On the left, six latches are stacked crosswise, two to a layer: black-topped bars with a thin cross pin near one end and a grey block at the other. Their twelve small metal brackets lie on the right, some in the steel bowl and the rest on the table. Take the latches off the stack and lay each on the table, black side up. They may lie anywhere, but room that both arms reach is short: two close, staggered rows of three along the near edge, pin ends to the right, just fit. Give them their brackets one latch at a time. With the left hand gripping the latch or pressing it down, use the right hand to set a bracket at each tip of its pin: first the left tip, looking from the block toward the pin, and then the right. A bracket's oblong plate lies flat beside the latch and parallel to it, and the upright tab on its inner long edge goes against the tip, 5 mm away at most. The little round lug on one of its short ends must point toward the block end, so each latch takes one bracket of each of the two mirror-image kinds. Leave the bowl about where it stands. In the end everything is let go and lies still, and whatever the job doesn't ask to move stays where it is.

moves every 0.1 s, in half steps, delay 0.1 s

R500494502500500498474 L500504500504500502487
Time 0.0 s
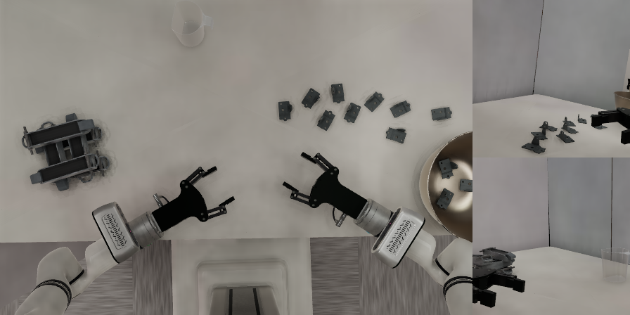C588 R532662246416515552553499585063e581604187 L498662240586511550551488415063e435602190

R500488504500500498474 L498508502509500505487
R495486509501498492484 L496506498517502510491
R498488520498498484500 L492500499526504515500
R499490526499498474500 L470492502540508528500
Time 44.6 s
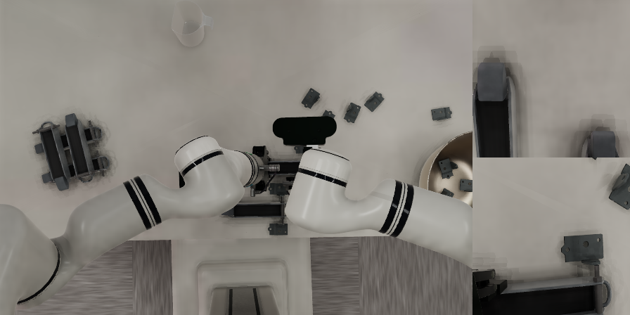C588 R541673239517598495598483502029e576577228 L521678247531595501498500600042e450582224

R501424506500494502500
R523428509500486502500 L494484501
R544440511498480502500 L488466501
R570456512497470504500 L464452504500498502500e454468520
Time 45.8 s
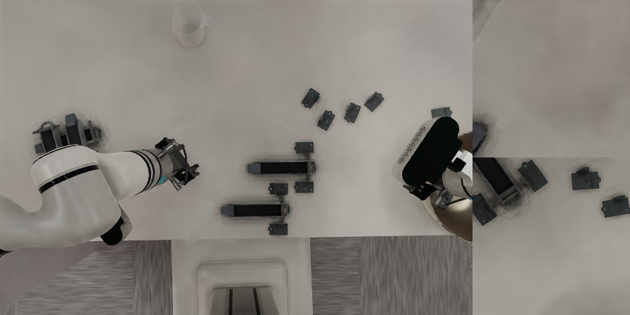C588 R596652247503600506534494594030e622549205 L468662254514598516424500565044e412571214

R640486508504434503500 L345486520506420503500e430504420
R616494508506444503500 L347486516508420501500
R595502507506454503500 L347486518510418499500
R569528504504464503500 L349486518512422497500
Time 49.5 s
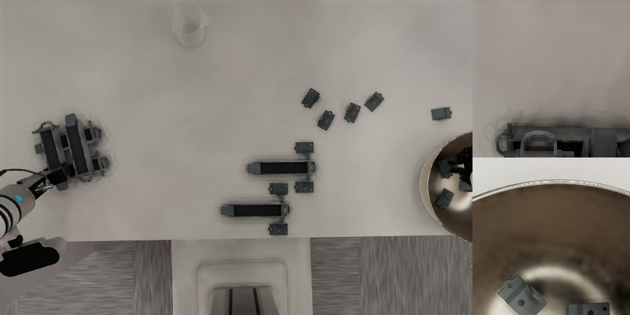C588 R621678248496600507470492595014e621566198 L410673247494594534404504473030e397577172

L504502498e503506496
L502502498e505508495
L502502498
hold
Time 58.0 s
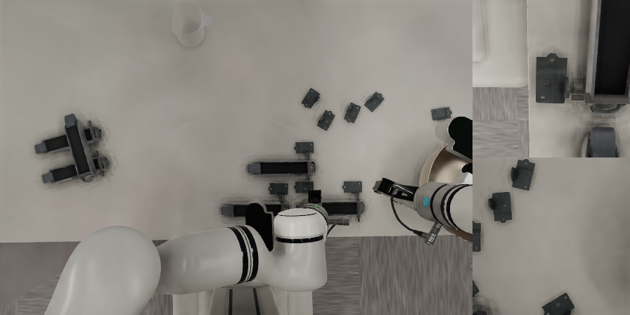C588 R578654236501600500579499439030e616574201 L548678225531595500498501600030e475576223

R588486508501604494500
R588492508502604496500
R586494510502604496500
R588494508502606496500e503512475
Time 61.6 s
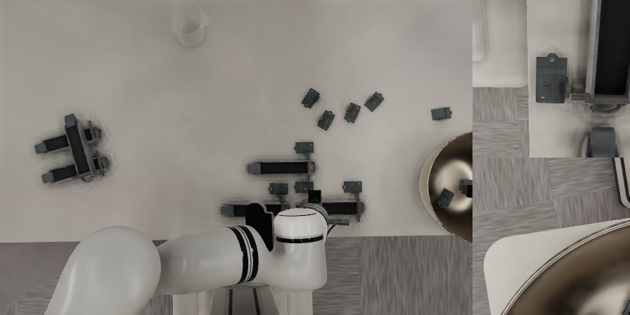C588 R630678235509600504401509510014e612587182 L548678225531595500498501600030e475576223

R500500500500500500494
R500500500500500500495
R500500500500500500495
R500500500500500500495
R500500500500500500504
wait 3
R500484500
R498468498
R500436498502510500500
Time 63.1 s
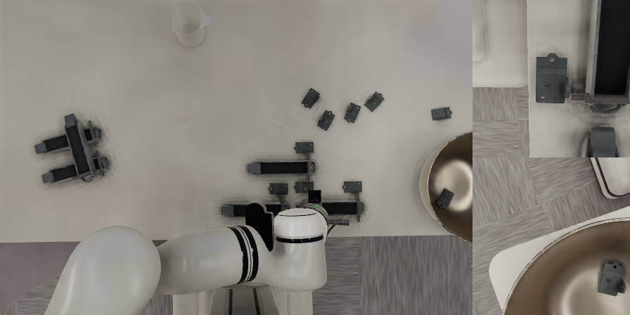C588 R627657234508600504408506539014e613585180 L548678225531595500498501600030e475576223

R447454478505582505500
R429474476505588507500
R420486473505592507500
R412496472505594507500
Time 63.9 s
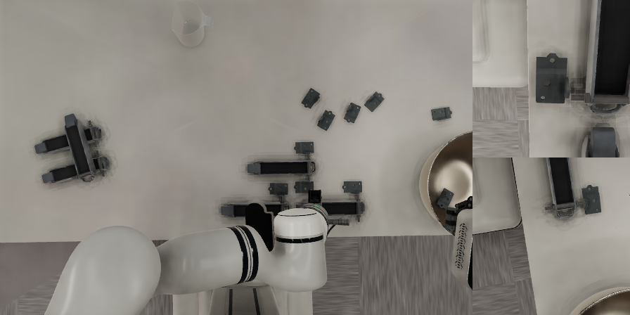C588 R596650223505600502529497596014e597598180 L548678225531595500498501600030e475576223

R416500470503598506500
R422504471502596504500
R424510471502594504500
R435526478500582504500
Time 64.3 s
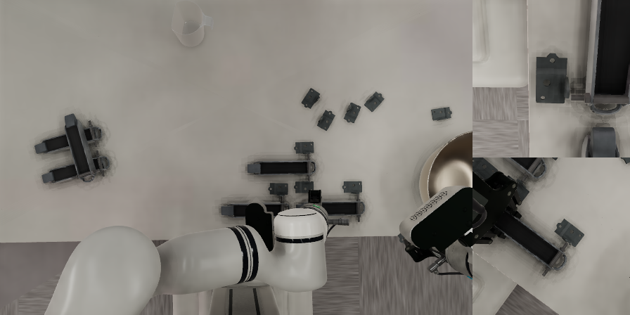C588 R578652217503600501590497544014e593601177 L548678225531595500498501600030e475576223

R443540481500574504500e454520469
R454560485500560504500e466512454
R473572489500546504500
R489560493500528502500
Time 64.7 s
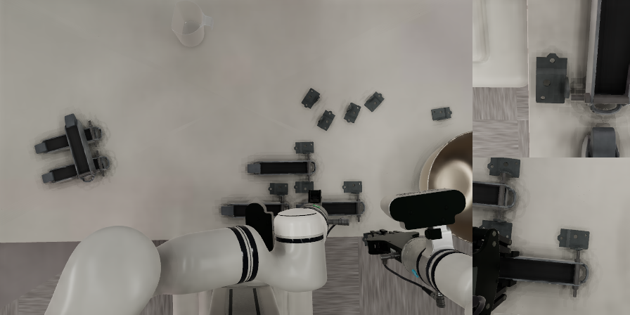C588 R571663215501600501600499507014e587603171 L548678225531595500498501600030e475576223

R493544495498512502500
R498522498e520494496
R498506498e522492501
R506500501
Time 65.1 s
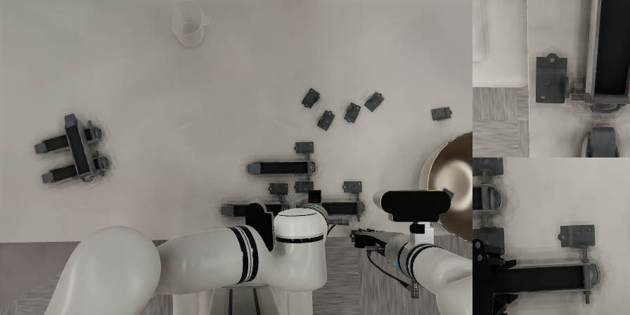C588 R570668214500600500600500502014e586603167 L548678225531595500498501600030e475576223

hold
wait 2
R498512500
R494526501
R496530500500498498500
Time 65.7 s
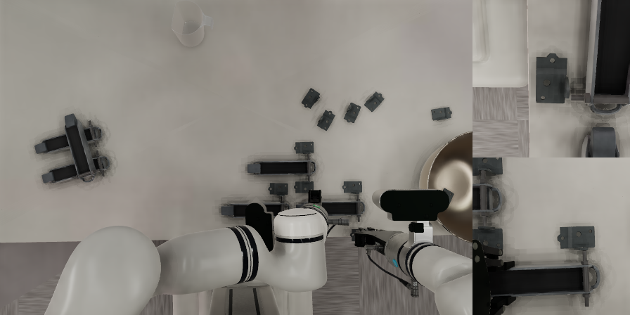C588 R569671214500600500600500502014e588602168 L548678225531595500498501600030e475576223

R496528500e529490503
R497522504e540486511
R509518509
R506512513
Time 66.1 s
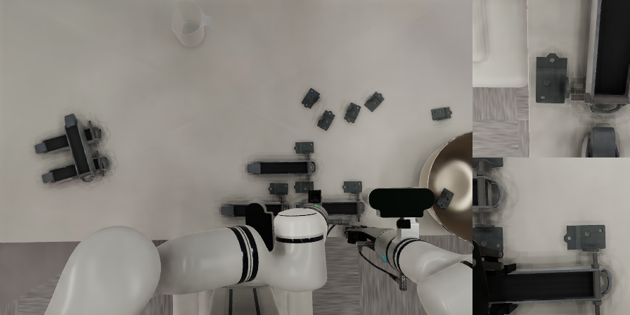C588 R569676215501600500600499502014e591601169 L548678225531595500498501600030e475576223

R499510512
R499508510e524490517
R499508506e528488515
R507504505
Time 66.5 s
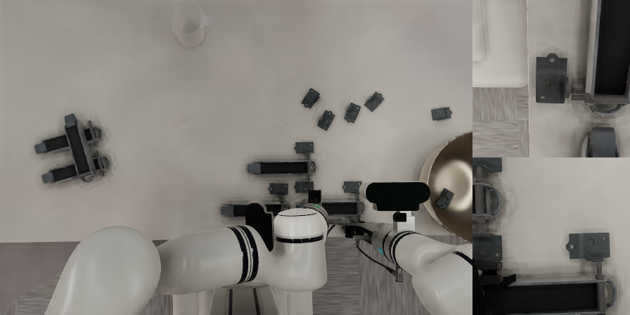C588 R568678217500600500600500503014e593600171 L548678225531595500498501600030e475576223

hold
R500500500500500500514
R500500500502500500513
R500500500502500500509
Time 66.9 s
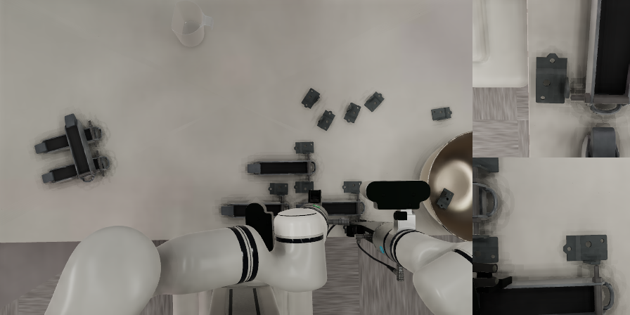C588 R569678217501600500600499503025e595600172 L548678225531595500498501600030e475576223

hold
hold
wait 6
L500500500500500500515
L500500500500500500515
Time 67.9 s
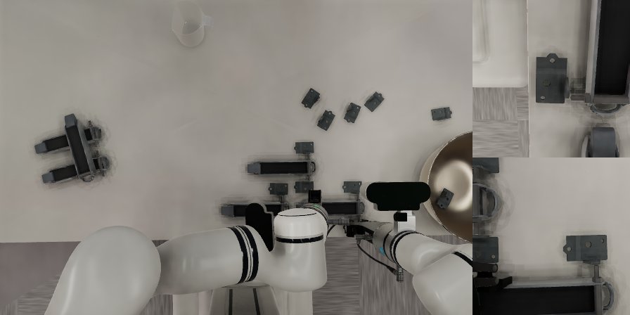C588 R569678217501600501600499503025e595600171 L548678225531595500498501600036e475576223

L500500500500500500513
hold
hold
hold
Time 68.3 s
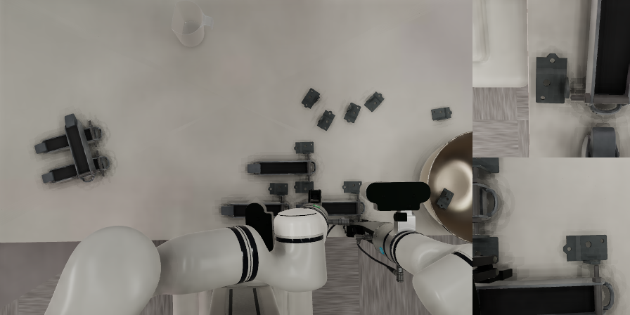C588 R569678217501600501600499503025e595600172 L548678225531595500498501600044e475576223

hold
R500482500500500500505
R500466500500500500505
R492454519500486500500 L494484499
R486450534498472500500 L490470499
R480462551500436500500 L465456510502502500500
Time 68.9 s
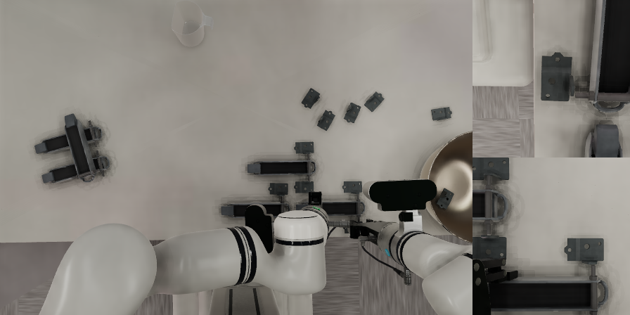C588 R567669221501600500598499520030e597598181 L546674224531595499498501600044e470573226

R479478557502406498500 L445446513502504502500
R482488554502396496500 L406458521505512505500e420456542
R484492552502392496500 L384470526507522505500e401460534
R486494550499392494500e504470570 L363482530511534509500
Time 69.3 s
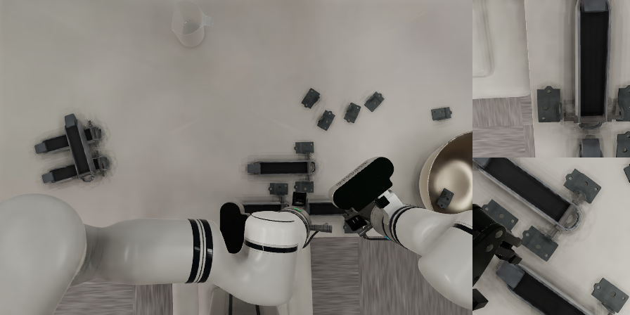C588 R563667230502600501563498578030e600593195 L531666226530596499509499600044e458566232

R486496550499394494500e496472565 L356486529511542509500
R480498549498394496500 L354488527509546511500
R482498550498392496500 L356488527509544511500e389478485
R482496552499394494500 L358486525509546509500e388486473
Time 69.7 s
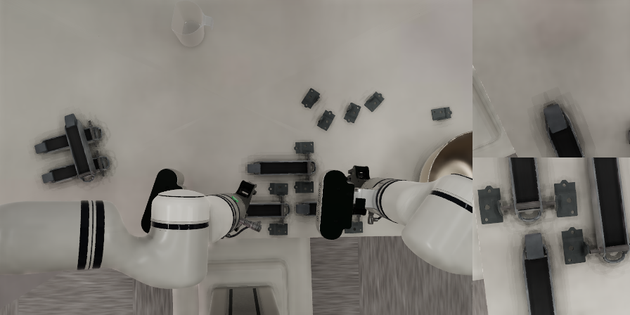C588 R559667240504600502485499599030e599586208 L502663231522597497545492589044e437557233

R482496550499394494500 L356488523507546509500
R482496550497394494500e477472547 L356488525505544509500
R482496550497394494500e473474542 L356488523505544509500e412470456
R475498545495394495500 L356486523503544510500e417478449
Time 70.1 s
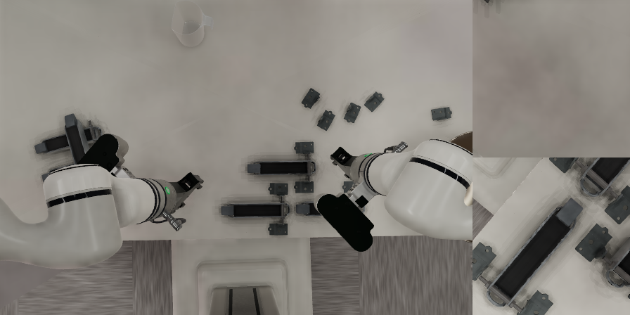C588 R556667251506600504412504548030e595578220 L470660236514599495579492561044e417551226

R477498547493394495500 L355488519501546510500
R480496551495396493500 L355486521501542508500
R478496549495396493500 L355486521501540506500
R475498547493394493500 L367488520501526506500
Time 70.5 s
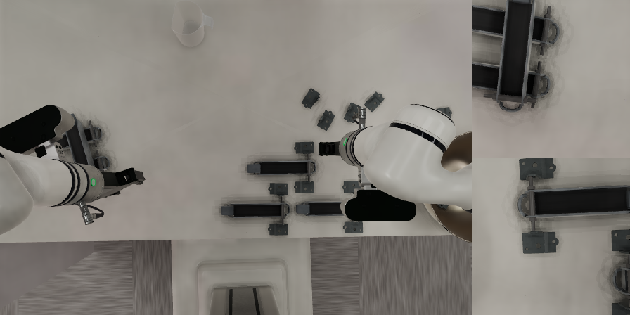C588 R553667261509599505406510468030e587572228 L441657241507599493595496531044e405546217

R473500547493396493500e452490524 L379488516500512504500e460494454
R470506552493404493500e442496519 L417490510e472502465
R466514554493412495500 L444496503
R470520540496448498500 L478498501
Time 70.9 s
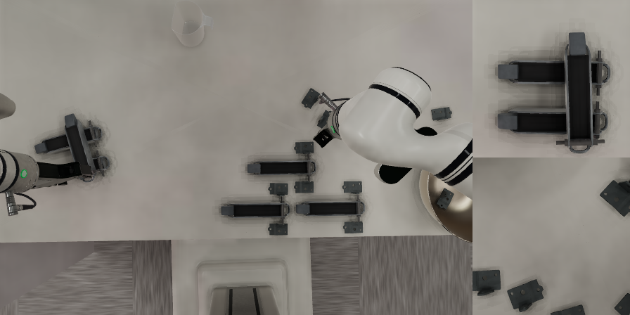C588 R549668272510599507447511416030e578570232 L426656243506600493596497527044e400545211

R479526523498480500500 L490498501
R487518506498492500500
R490506497
R494502497
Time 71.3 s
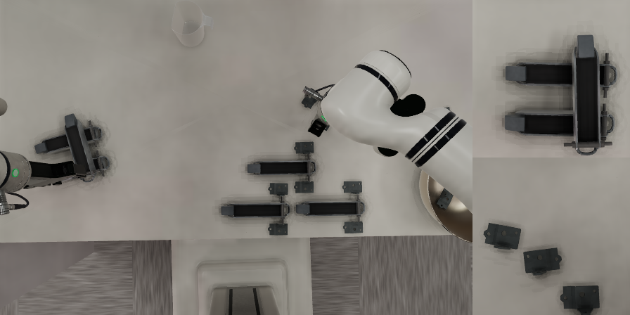C588 R547671274510599507452511413030e573570233 L425656243506600493596497527044e399545211

R496502497
R496500498
R498500498
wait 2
R502506500 L498508514
R506512503 L493516529
R512520503 L489534562
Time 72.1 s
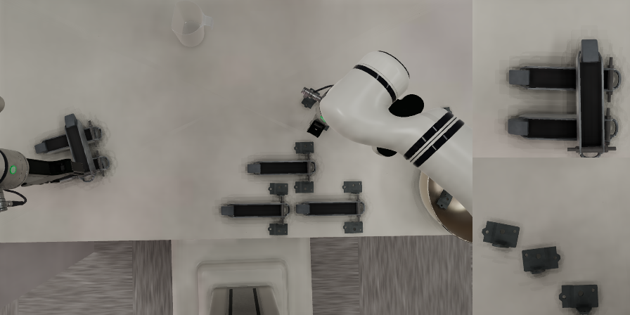C588 R547672274509599507452511413030e572571232 L423657246505600493596497528044e402548213

R514526500 L484550588500496500500
R512526499 L488554588500494498500
R510522499 L499554575500496498500
R508514497 L505546544
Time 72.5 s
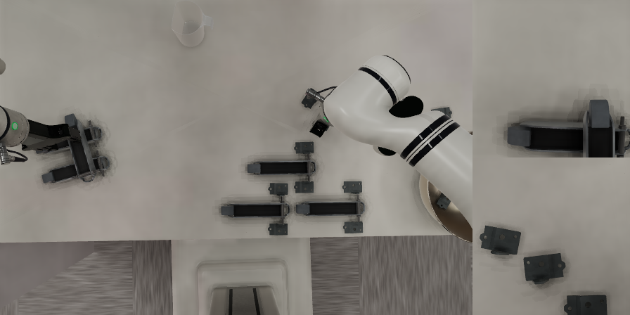C588 R549677274509599507452510413030e572573231 L417667264505600494595497530044e412559221

R508510499 L516540516
R504506502500500498488 L510528503
R502502500500500498488 L508520501
R498500500500498500483 L506510503500500498460
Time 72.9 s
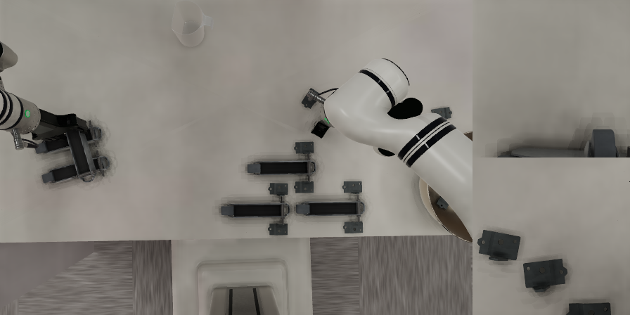C588 R550678274510599506452510413017e571574231 L418674266505600493595497531038e422566225

R502500500500500500489 L506504501500500498460
R504500502500500500494 L506500501500500500469
L506500501500502500470
L500500500500502500470
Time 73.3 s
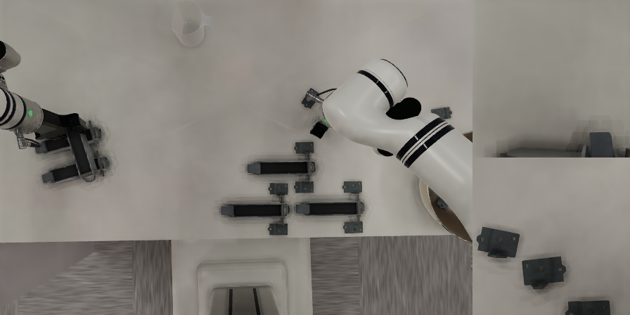C588 R550678274510599506453510413013e571574231 L419674266506600493595496530031e423567226

L500500500500500500470
R502500500500500500504
hold
hold
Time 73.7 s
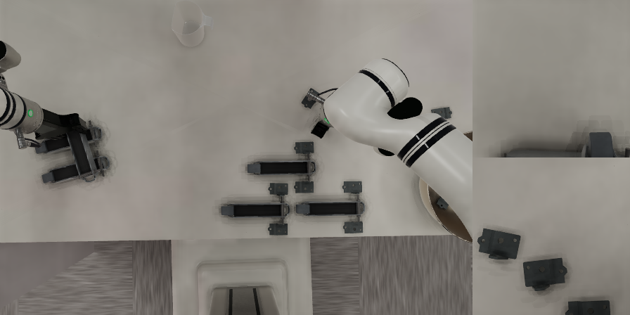C588 R550678274510599506452510413013e571574231 L419674266506600493595496530031e422566225

hold
R498490500 L500484500
R498480500 L500470500
R494466497 L521466491500498502490
R487456493 L546470480500494502490
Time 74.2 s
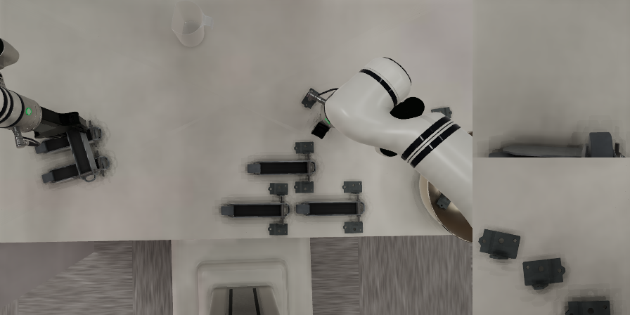C588 R549674273509599506452510413013e573572232 L424669264506600493594496533031e418562224

R476462487500482500500 L579482472502466502490
R483480492500482500500 L546492482502466504490
R478484484498476500500 L565498474502458502490
R465484474496448500500 L579498472501426506490
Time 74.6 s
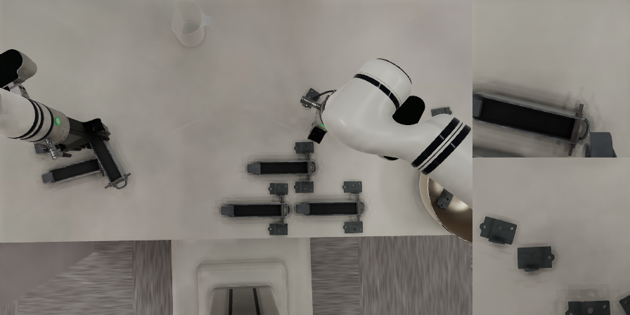C588 R545670270508599506464509407013e575570232 L435667260505600496581498559031e414557223

R472490483496462502500 L578498475500448500490
R472494481496458502500 L582498478502440502490e515506510
R460494472498432502500 L605500467501408506490e532514518
R447496464496420502500 L638500457500400504490
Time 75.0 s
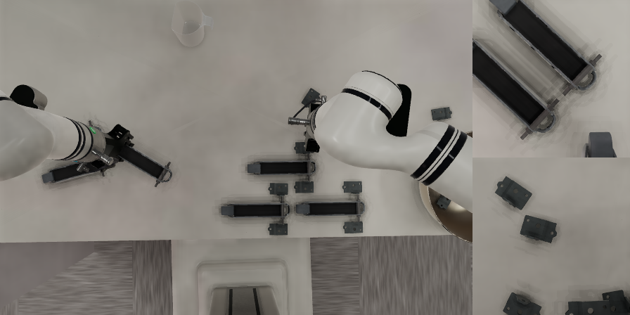C588 R537668264504600506513505401013e576569233 L456667253505600499531500595031e419558226

R452498467498420502500 L628506463500422504490
R448498466498422504500e494508497 L618514462500444502490e569538524
R447498464498420504500e492512497 L584528474500482500490
R449500462500420504500 L547540486
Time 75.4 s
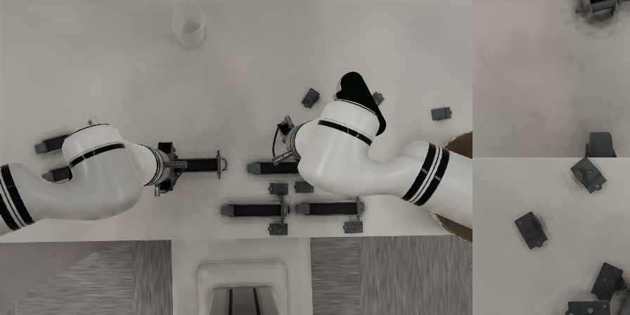C588 R528668258499600506561505421013e575569233 L475670247504600500498500600031e428563229

R449502462502422504500 L521540493
R447500464502420504500 L512532497
R447500464504422503500 L502524500
R445500462505424505500 L502518500e499522490
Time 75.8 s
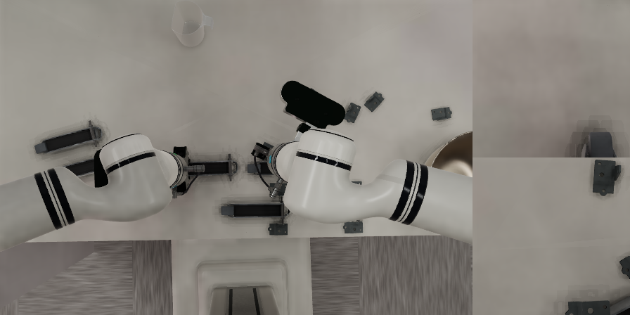C588 R517668249493600505597509476013e571569233 L477677246503600500499500600031e432569229

R449502464504440503500 L502512500e497520490
R452502465502460502500 L502508500
R463506474502476502500 L502506498
R474508483502490502500e483516492 L502504498
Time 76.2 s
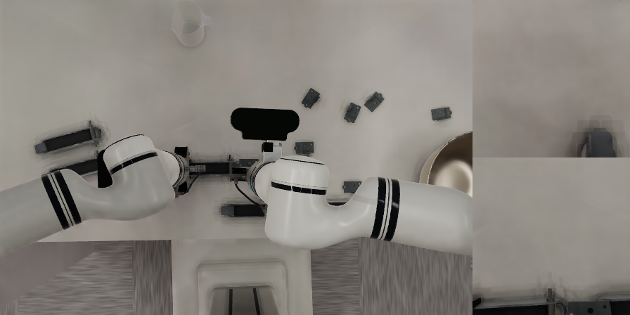C588 R509669244490599505599510502013e568570233 L477679246503600500498500600030e432571228

R489506491
R493502493
hold
hold
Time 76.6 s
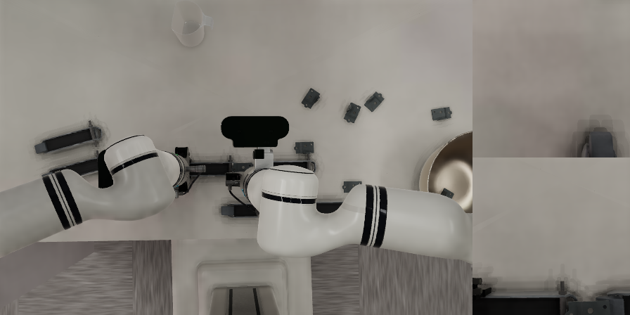C588 R508670243490599505599510503013e566571233 L477679246503600500498500600030e433571228

R490492513
R483482526
R471474548
R463470563
R468500550
